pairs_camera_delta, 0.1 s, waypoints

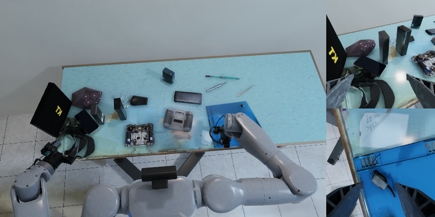R 319 161 1207, 1 38 93, 13 -92 37, 48. L -425 162 1029, 24 -51 83, 95 29 -9, 83. Camera 1219, -1 -38 -93

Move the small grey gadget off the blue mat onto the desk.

R: position x=+1 y=+8 z=+16 rotation rx=-0.3 ry=+0.2 rz=+0.5 grip=+1
